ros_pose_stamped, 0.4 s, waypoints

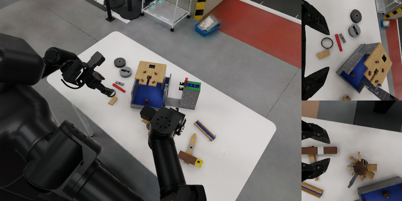R 351 -294 76, 3 3 -100, 98 18 3, 49. L 396 118 104, 55 -15 -82, -25 -97 0, 95. Camera 17 -490 976, 42 37 -83, 65 -76 -1
right_pose: {position: {x: 0.3512, y: -0.2937, z: 0.0758}, orientation: {x: -0.640, y: -0.768, z: -0.022, w: 0.001}}
right_gripper: {position: 0.0491}
left_pose: {position: {x: 0.3963, y: 0.1182, z: 0.1036}, orientation: {x: 0.946, y: -0.121, z: 0.298, w: 0.039}}
left_gripper: {position: 0.0946}

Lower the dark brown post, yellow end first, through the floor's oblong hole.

right_pose: {position: {x: 0.3517, y: -0.2970, z: 0.0216}, orientation: {x: -0.633, y: -0.774, z: -0.004, w: -0.007}}
right_gripper: {position: 0.0497}
left_pose: {position: {x: 0.3963, y: 0.1183, z: 0.1035}, orientation: {x: 0.946, y: -0.121, z: 0.298, w: 0.039}}
